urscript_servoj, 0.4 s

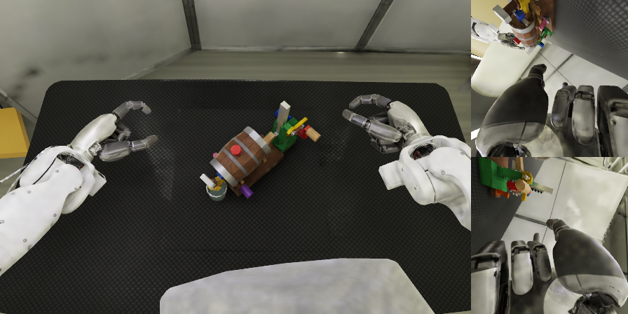R joints 85 -63 -11 98 -23 -26 -11, 562 -189 201, 44 83 -34, -72 55 42, 32, tips -42 -76 199, -38 -114 199, -18 -77 99, 1 -78 93, 19 -85 82. L joints 54 -61 17 77 -62 -10 16, 546 252 148, 29 -82 -49, 95 32 2, 60, tips -55 64 200, -54 135 201, -21 74 101, -1 77 95, 18 83 84. Camera 176 52 786, 42 0 -91, 1 -100 0
servoj([1.4834, -1.1010, -0.1884, 1.7133, -0.4047, -0.4620, -0.1983]) # right
rq_move(168) # right
set_thumb([-0.042, -0.076, 0.199]) # right
set_index([-0.038, -0.114, 0.199]) # right
set_middle([-0.018, -0.077, 0.099]) # right
set_ring([0.001, -0.078, 0.093]) # right
set_little([0.019, -0.085, 0.082]) # right
servoj([0.9369, -1.0599, 0.2978, 1.3466, -1.0862, -0.1793, 0.2878]) # left
rq_move(96) # left
set_thumb([-0.055, 0.064, 0.200]) # left
set_index([-0.054, 0.135, 0.201]) # left
set_middle([-0.021, 0.074, 0.101]) # left
set_ring([-0.001, 0.077, 0.095]) # left
set_little([0.018, 0.083, 0.084]) # left

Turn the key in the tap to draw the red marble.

servoj([1.3090, -1.1139, -0.0999, 1.4723, -0.7959, -0.2762, 0.1603]) # right
rq_move(161) # right
set_thumb([-0.042, -0.077, 0.199]) # right
rq_move(88) # left
set_thumb([-0.055, 0.065, 0.200]) # left
set_index([-0.053, 0.134, 0.201]) # left
